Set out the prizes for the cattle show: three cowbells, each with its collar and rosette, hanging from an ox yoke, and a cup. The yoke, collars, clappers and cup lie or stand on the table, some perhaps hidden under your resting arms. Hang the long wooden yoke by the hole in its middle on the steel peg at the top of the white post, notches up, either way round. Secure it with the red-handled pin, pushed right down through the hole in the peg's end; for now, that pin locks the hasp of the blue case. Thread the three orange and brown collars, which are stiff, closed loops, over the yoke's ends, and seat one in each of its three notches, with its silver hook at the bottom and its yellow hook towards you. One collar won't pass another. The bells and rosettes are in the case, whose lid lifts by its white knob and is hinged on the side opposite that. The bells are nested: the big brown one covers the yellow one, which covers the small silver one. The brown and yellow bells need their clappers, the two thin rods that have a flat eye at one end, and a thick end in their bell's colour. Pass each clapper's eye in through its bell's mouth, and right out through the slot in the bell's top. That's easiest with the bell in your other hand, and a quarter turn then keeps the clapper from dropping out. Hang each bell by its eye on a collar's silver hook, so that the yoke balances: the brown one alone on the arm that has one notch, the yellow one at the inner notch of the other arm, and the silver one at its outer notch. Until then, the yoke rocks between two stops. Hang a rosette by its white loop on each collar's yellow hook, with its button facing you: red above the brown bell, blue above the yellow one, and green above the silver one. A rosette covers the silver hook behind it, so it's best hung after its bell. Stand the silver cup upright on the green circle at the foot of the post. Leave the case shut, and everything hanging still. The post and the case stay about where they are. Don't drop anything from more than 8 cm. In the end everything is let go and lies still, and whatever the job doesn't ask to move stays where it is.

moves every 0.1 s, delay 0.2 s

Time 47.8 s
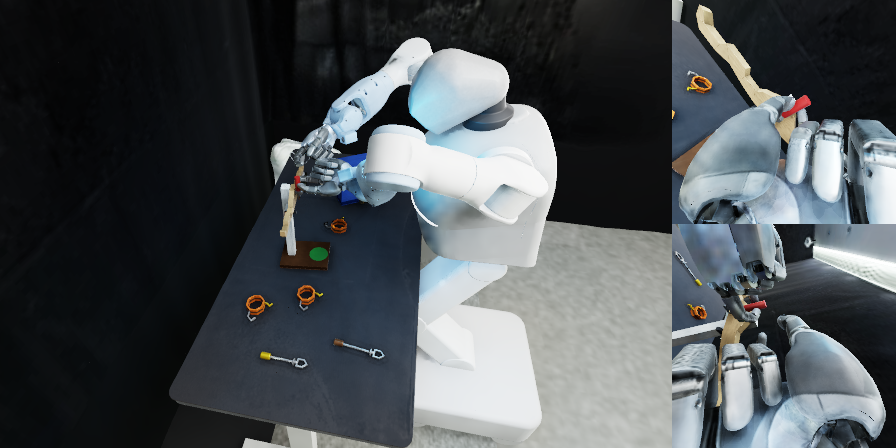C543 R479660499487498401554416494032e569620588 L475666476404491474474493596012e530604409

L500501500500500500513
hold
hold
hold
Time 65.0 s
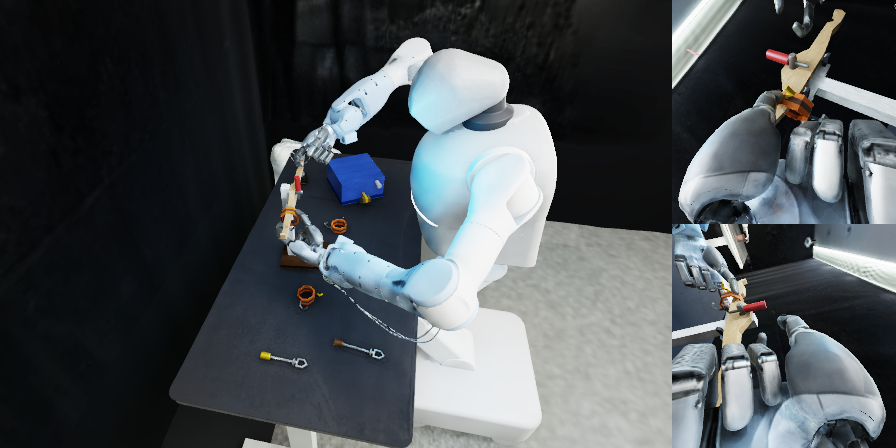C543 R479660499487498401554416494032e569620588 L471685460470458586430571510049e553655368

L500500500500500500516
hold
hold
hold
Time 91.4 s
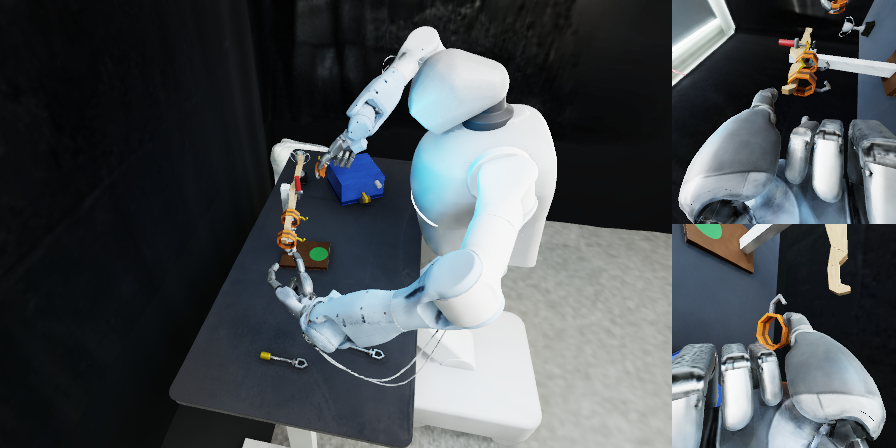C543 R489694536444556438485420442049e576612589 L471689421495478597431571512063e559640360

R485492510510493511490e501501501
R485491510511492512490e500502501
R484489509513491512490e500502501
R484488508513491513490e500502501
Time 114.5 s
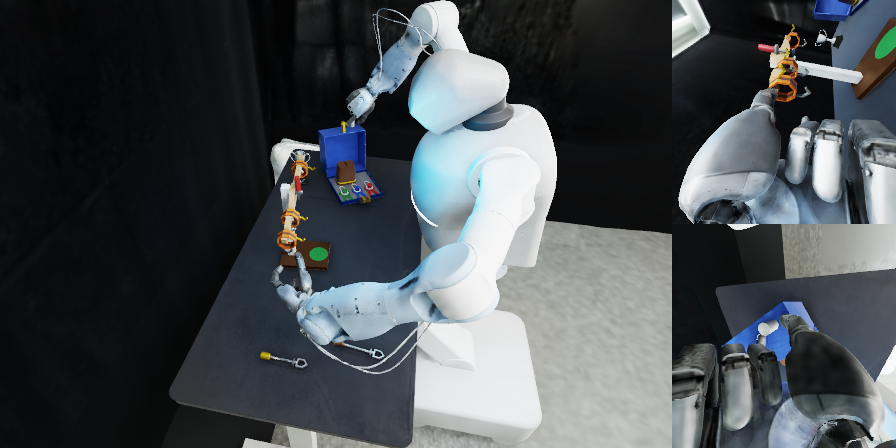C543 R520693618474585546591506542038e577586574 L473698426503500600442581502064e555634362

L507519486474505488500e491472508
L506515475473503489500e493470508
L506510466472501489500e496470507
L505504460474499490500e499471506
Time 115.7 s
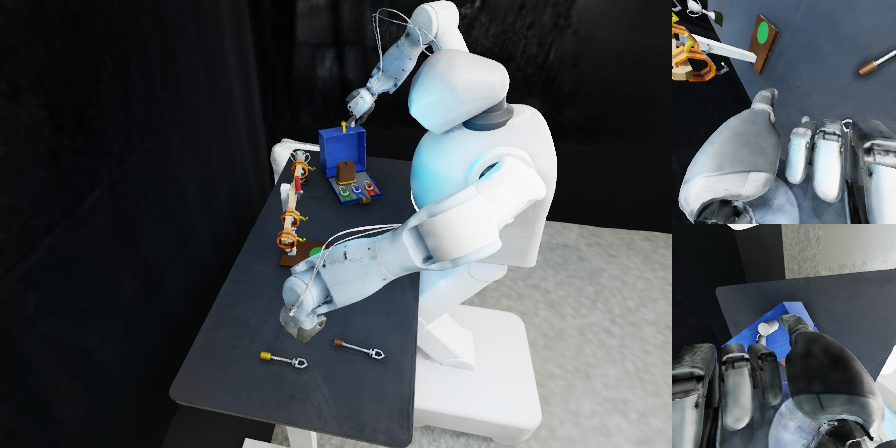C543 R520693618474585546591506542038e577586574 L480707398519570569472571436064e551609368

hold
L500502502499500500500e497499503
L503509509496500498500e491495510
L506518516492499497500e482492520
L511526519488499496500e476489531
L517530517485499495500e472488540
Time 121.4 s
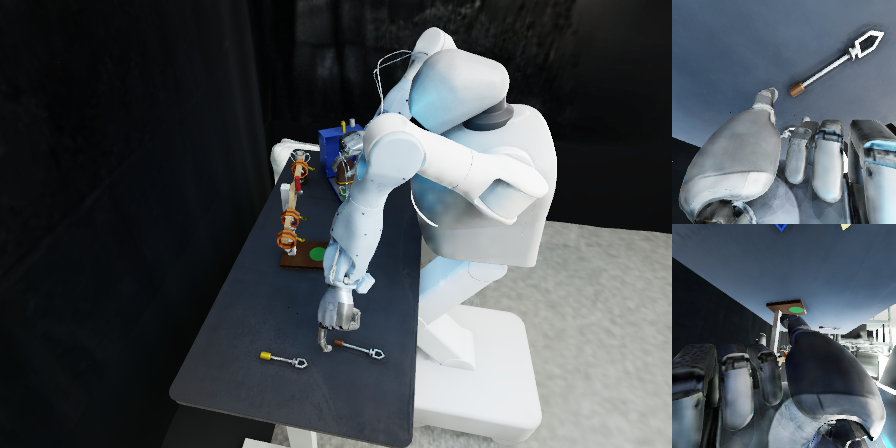C543 R505700541449579466585552494038e592618595 L501729394519598501482505402064e529603419

R503514543475536490500e546541506
R511517552478535490500e549534501
R520518556481533490500e550526496
R527518557484531490500e549519492
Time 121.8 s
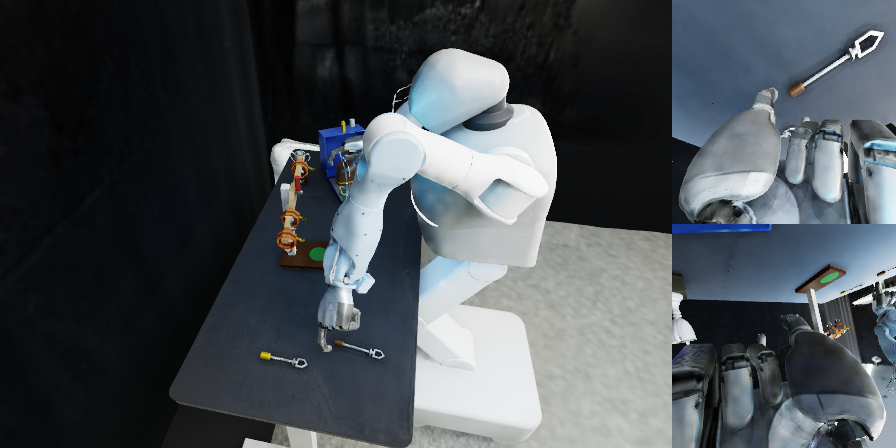C543 R505705558441573467570527435038e610635599 L501729394519598501482505402064e529603419

R529516552487527491500e543512490
R529513543490522492500e535506490
R525509533493517494500e526502492
R515505519497509497500e514501495
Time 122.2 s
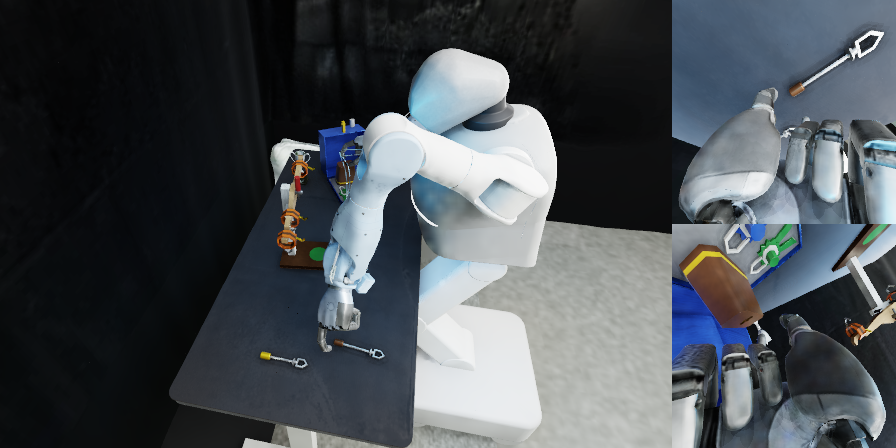C543 R517712580439576476540503408038e626642596 L501729394519598501482505402064e529603419

R505502506499503499500e505501498
hold
hold
hold
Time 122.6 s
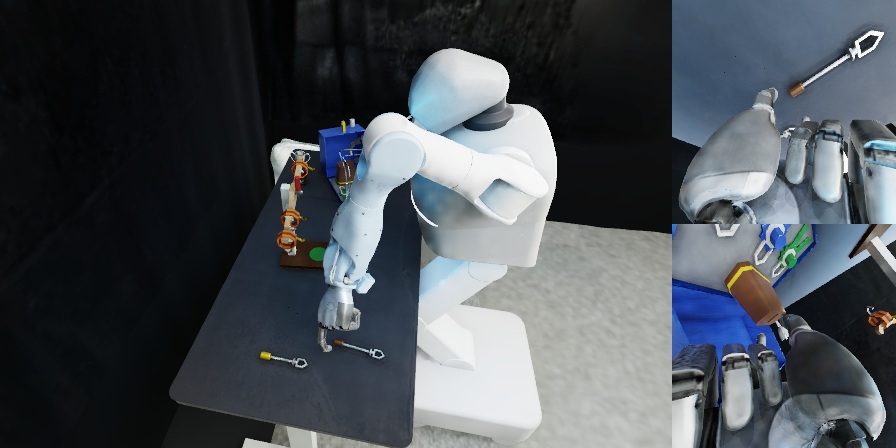C543 R521713584439577479532499405038e632642594 L501729394519598501482505402064e529603419

hold
Re500499500
R499499500502498499500e499498501
R497497500504496499500e497495502
R495496499505494498500e494493503
R493495497506492497500e492492504
R492494495508491497500e490491504
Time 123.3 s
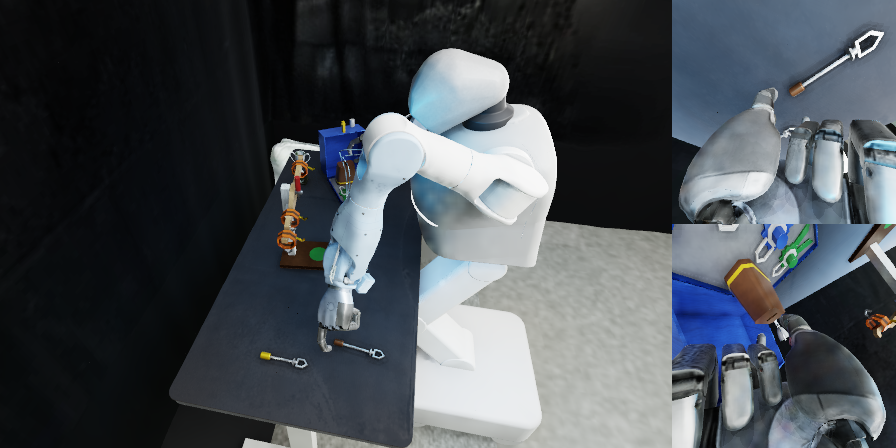C543 R520712584442579479537503407038e630641595 L501729394519598501482505402064e529603419

R490493492509490496500e487490505
R489494489509488495500e485490505
R488495486510487495500e483491505
R486496483511486496500e481493505
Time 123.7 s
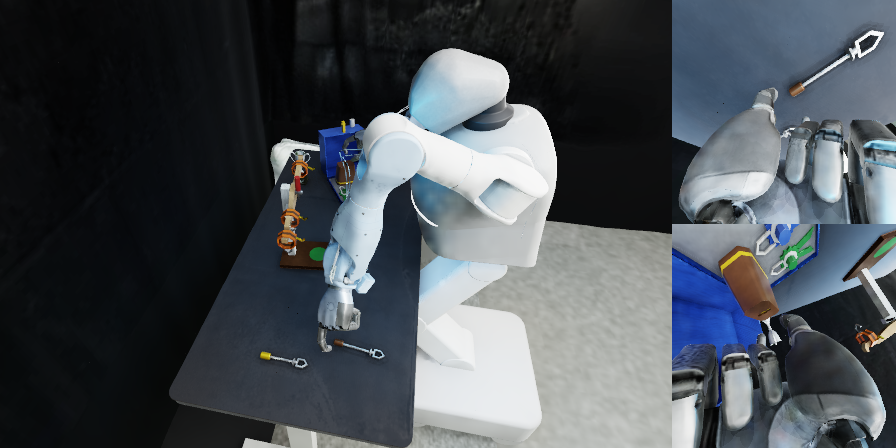C543 R515709581450585482552512415038e625637597 L501729394519598501482505402064e529603419

R485496479511485496500e479495504
R486497476510485495500e479497503
R486499473509485495500e478500503
R486500470509485496500e477504502
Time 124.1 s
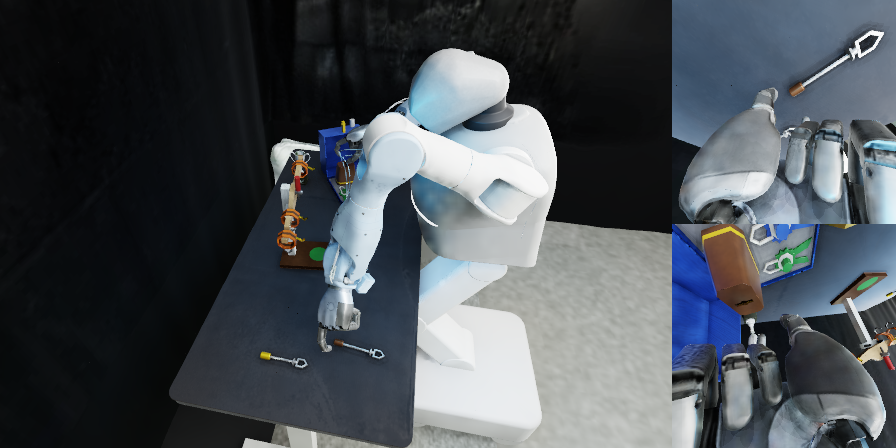C543 R509707573460591486570520431038e616635598 L501729394519598501482505402064e529603419

R487500469509486497500e477507501
R487500469508487497500e478510500
R487499469507488498500e480514499
R489499470506490498500e484519498
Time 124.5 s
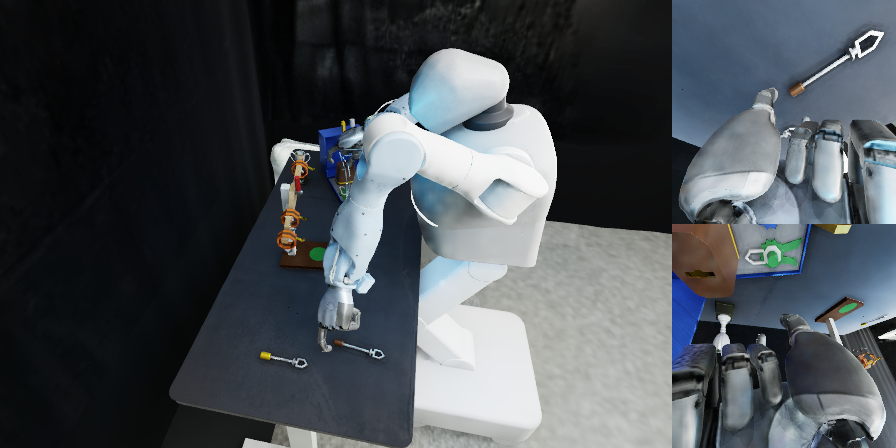C543 R503707560468594491584524451038e607638599 L501729394519598501482505402064e529603419

R492502474505492498500e487522497
R494502478505493499500e490522496
R494501482504495499500e493522495
R495500487503497499500e495523494
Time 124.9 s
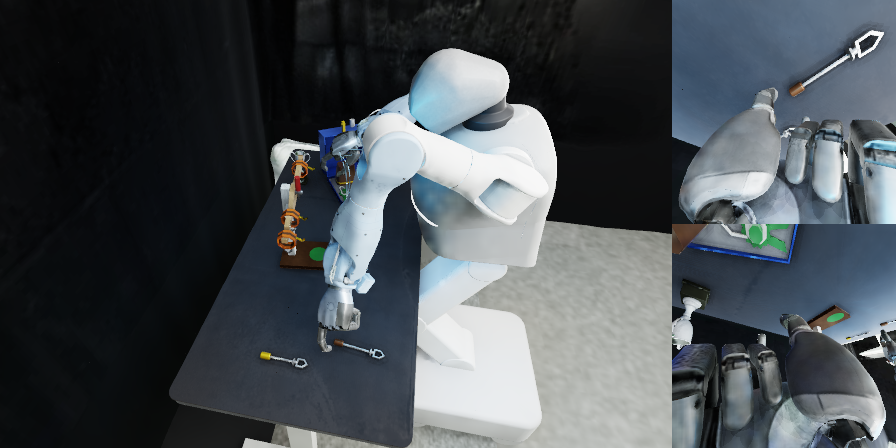C543 R498706549470595495590526465038e601645598 L501729394519598501482505402064e529603419

R496500492503499499500e499523494
R498501497503501499500e501523493
R499502503502502499500e504522493
R500503507502503498500e506520493
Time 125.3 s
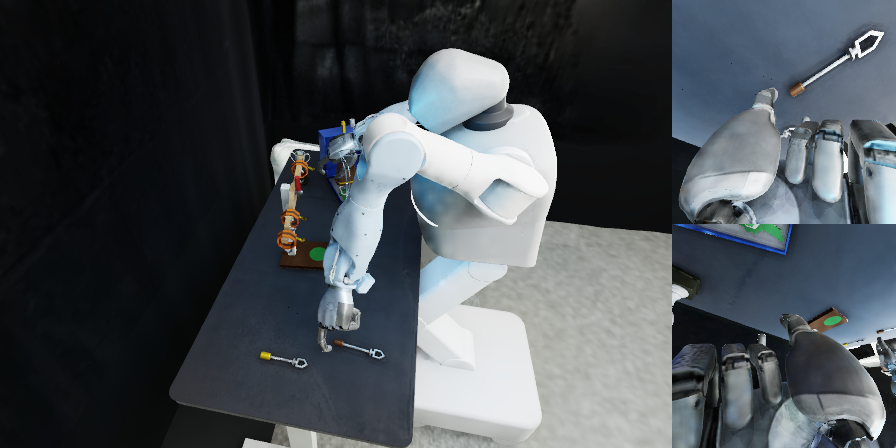C543 R496706545472596500591527468038e600655595 L501729394519598501482505402064e529603419

R502503509502504498500e506518493
R503503511502505498500e508515494
R503504512502504498500e508513494
R503503512501504499500e508511495
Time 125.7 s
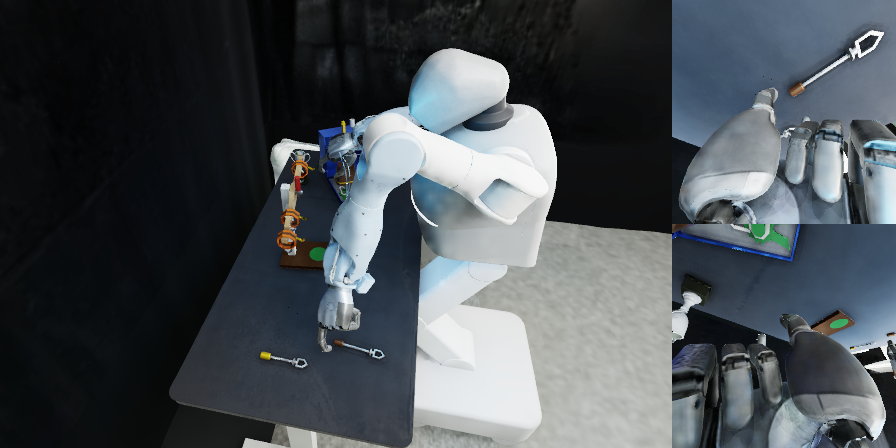C543 R497707549474597505590526463038e603662593 L501729394519598501482505402064e529603419

R504503511501504498500e507508496
R503503508501502498500e504506497
R501502504e503503498
Re501501499
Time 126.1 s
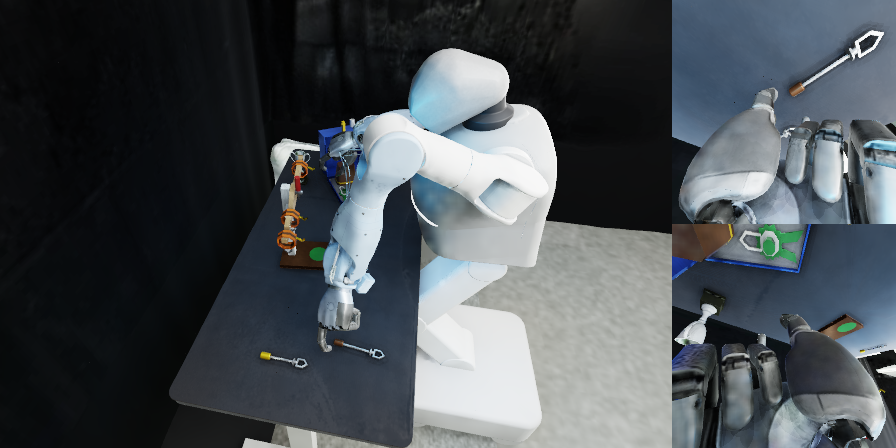C543 R498708554477597508588524460038e605666591 L501729394519598501482505402064e529603419

hold
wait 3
R499499498499501501500e501504498
R497495494495503503500e504513492
R495491491489505505500e508524485
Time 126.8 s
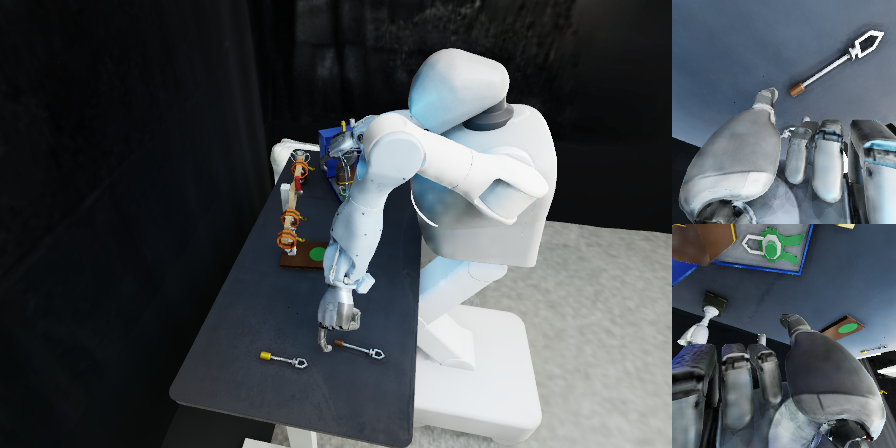C543 R498708554477597507588524459038e607669589 L501729394519598501482505402064e529603419

R495489493485508506500e513532477
R497490500482512507500e518536470
R502493513481516507500e525537463
R511499528481520506500e531534457
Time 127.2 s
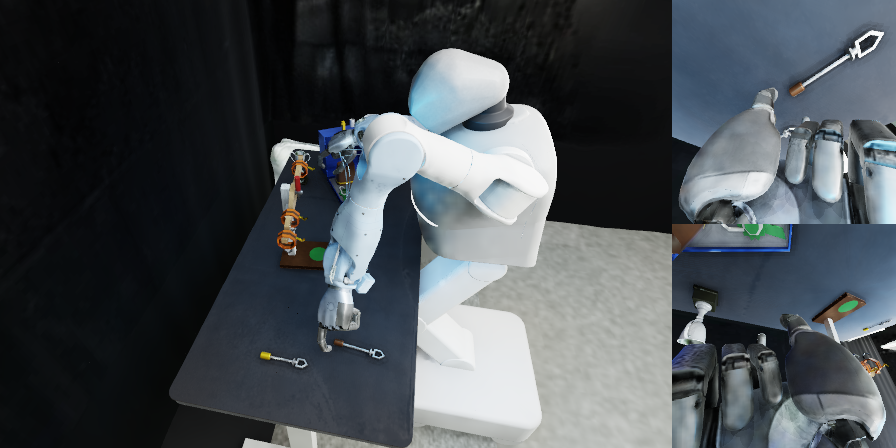C543 R496703552467594491579522443038e612680580 L501729394519598501482505402064e529603419

R522508541483523504500e535529453
R532515548485524502500e535521452
R539520549488523500500e533514455
R542522545491521498500e528508460
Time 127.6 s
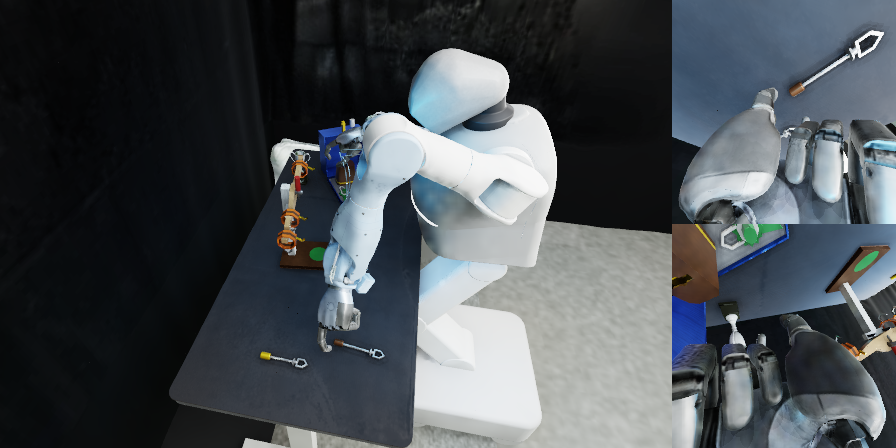C543 R505705569455587480554509417038e625692562 L501729394519598501482505402064e529603419

R537518535494517498500e522503469
R524511519497510499500e513501482
R509504507499503500500e505500493
hold
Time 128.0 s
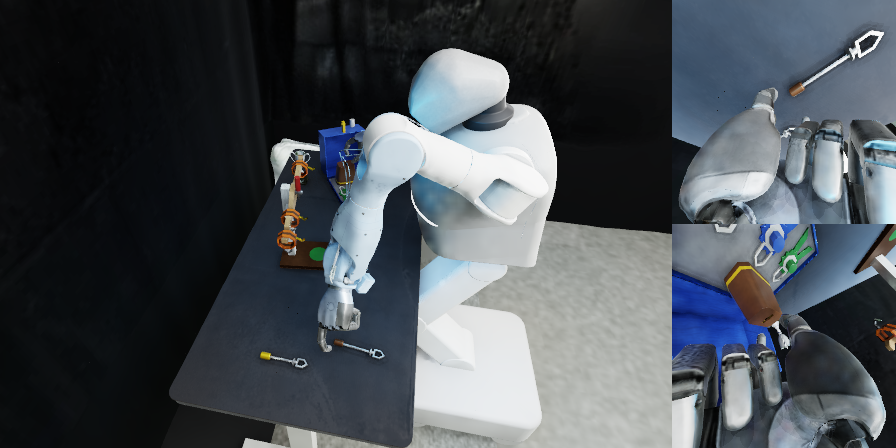C543 R520713584453587484532500405038e634695549 L501729394519598501482505402064e529603419

hold
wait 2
R500501500498500504500e504500495
R502502500494500514500e513497486
R504502501495501515500e516496484
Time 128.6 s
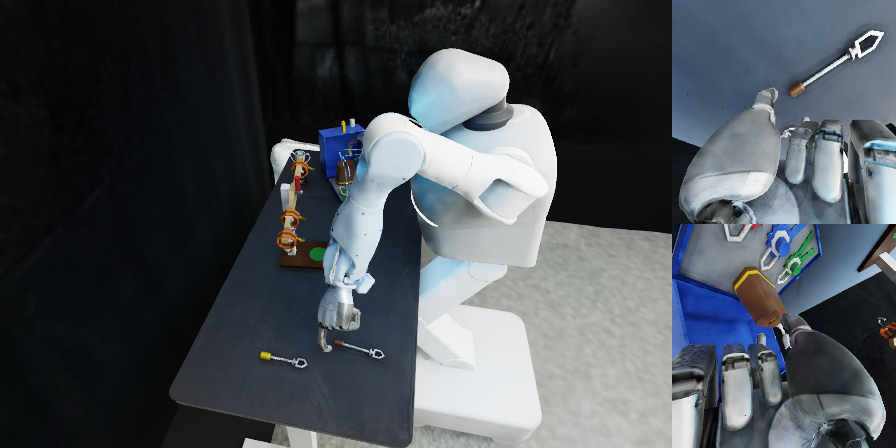C543 R520713584450585482533499405038e636694546 L501729394519598501482505402064e529603419

R504502502498501506500e508498492
hold
hold
hold
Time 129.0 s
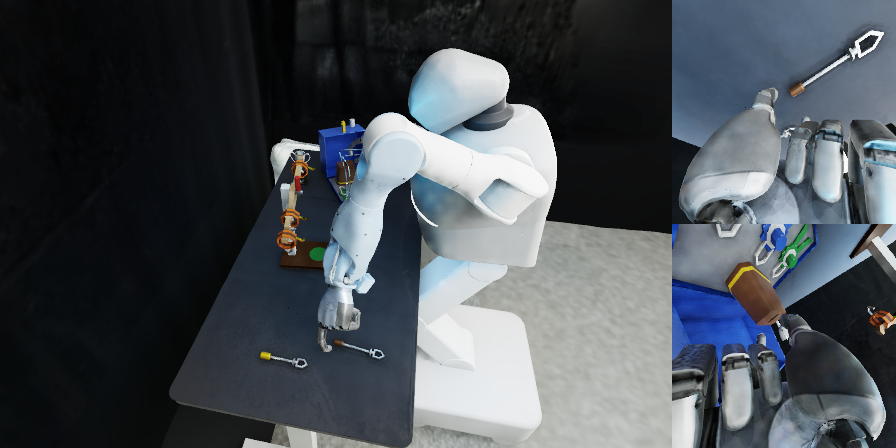C543 R521713585440577479532499405038e639694542 L501729394519598501482505402064e529603419

hold
R498505499500501501523 L500500500500500500465
R496511498500502500523 L500500500500500500465
R495513498500502500510 L500500500500500500489
R496508500 Le500501512
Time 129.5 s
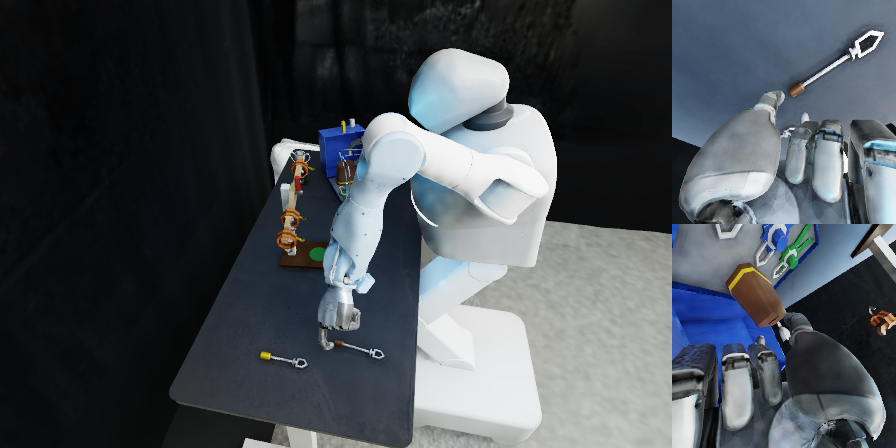C543 R520716584439577480531499405059e639694542 L501729394519598501482505402028e529603420

R497506499500501500500e495504493 L501506500498500501500e497507515
R497508499500502500500e495504493 L502512501497500501500
R497509499 L503514500497499501500
R497508499500502500500 L502514500497499501500
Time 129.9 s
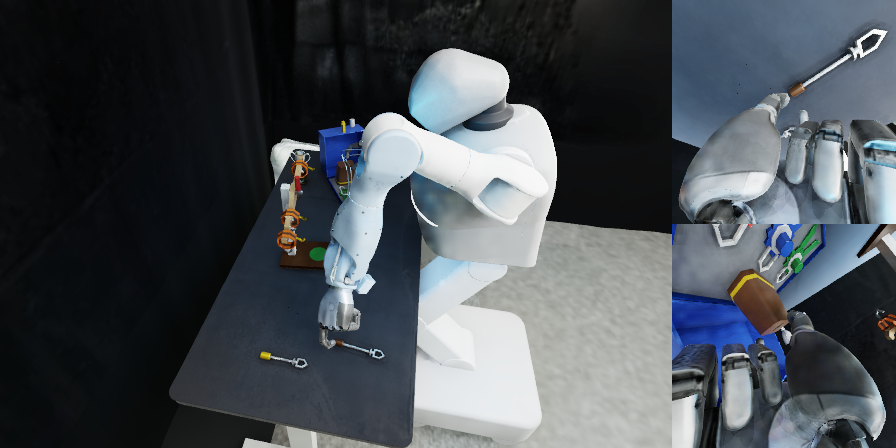C543 R519719584439577481529499404059e637696540 L502731394518598499482503402028e528605423

R497508499 L502514501497500500500
R497507499 L502511500
R497506499 L502508500
R497506500 L501507500e498508507
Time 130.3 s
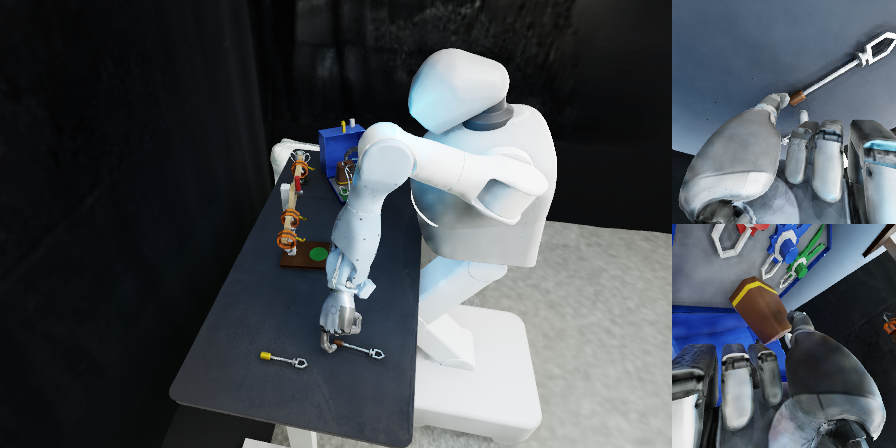C543 R518723583438577482527499404059e636696539 L502737394518598495482499402028e527611425

R498506500 L501508500e498508507
R499503500500500500460 L500505500500500500470
R499501500500500500460 L500501499500499500470
R500500500500500500460 L500500500500499500489
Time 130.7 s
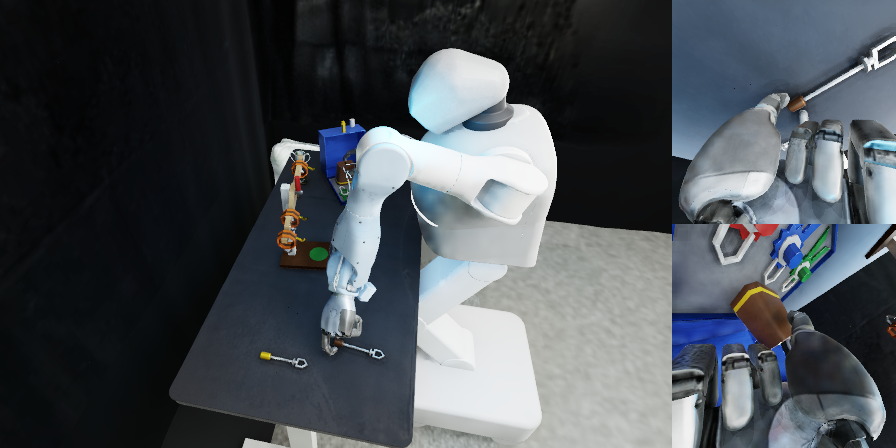C543 R517725583438577482527499404046e635697539 L503740394517598495482499402014e526613426

R500500500500500500460 L500500500500500500489
R500500500500500500460 L500500500500500500489
R500494500 L500497500
R500488500 L500494500
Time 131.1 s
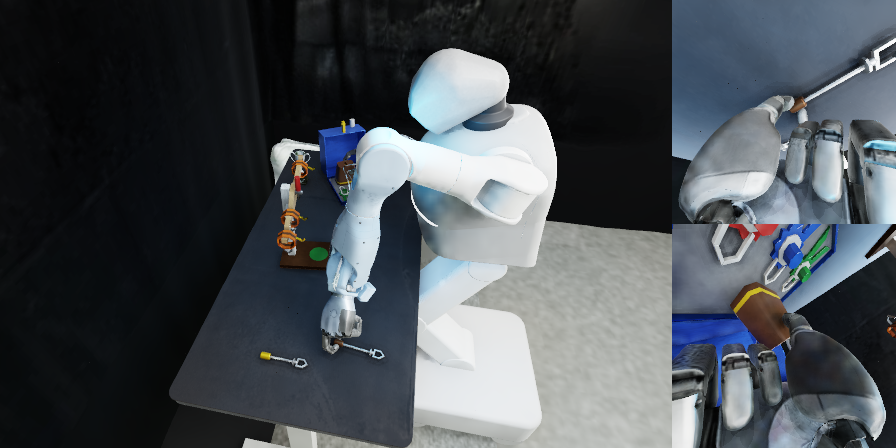C543 R517725583438577482527499404046e635697539 L502740394517598495482499402014e526613426

R500486500 L499492500
R500487500 L500492500
R500488500 L500493500
R500487500 L499493500
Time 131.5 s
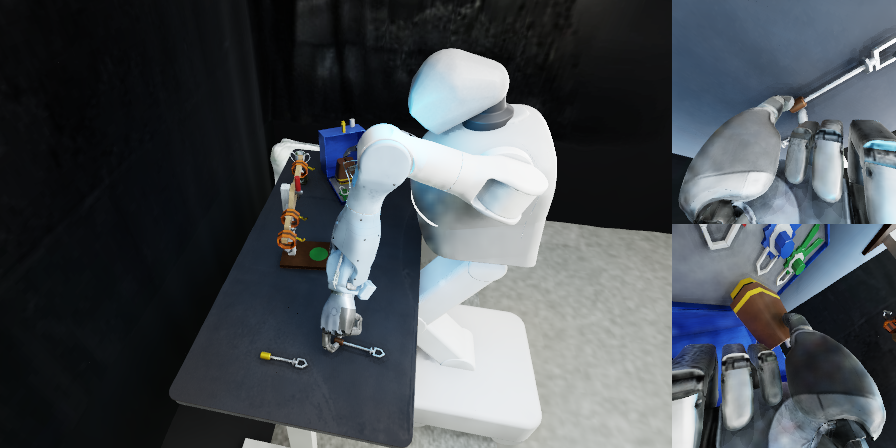C543 R517720583438577482527499404046e635697539 L503737394518598496483499402014e527611426

R500486501 L499493500
R500486501 L500493500
R500486500 L500492500
R500488500 L499493499
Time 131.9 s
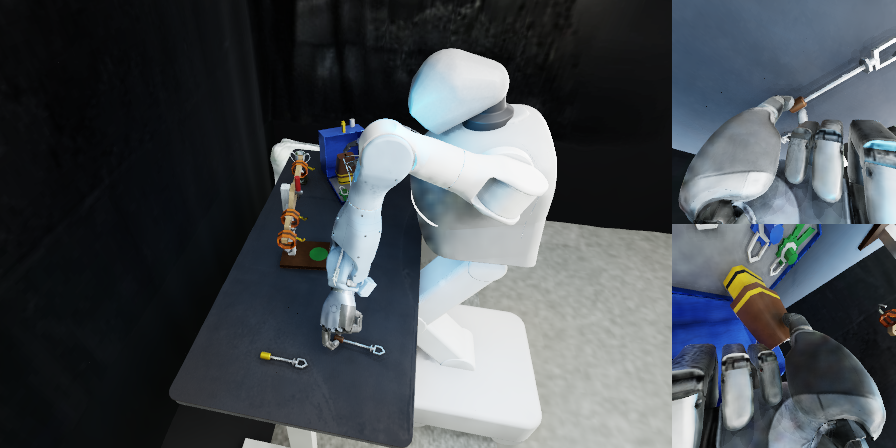C543 R517714583438577482527499404046e634697539 L503734394518598496483499402014e528608426

R500491500e494504492 L499496499
R500493500e494504491
R500494500
R500494500
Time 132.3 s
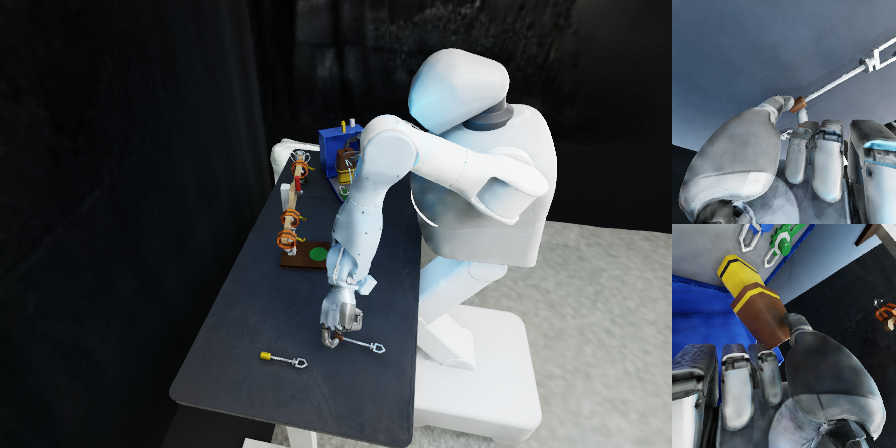C543 R517710583438577482527499404046e633698539 L502732394518598496483499402014e528607427

R500495500
R500496500
R500496500e496503495
R500496501e495503494
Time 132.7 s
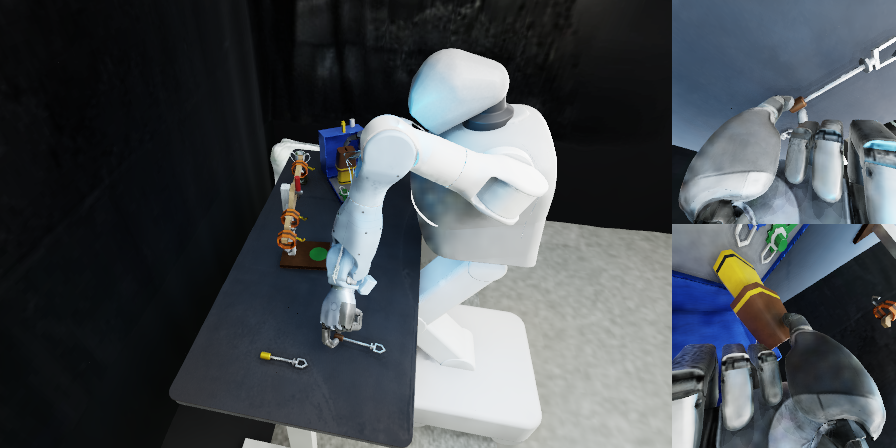C543 R517708583438577482527499404046e632698538 L502732394518598495482499402014e528607427

R500496500
R500496500
R500496500
R500496500
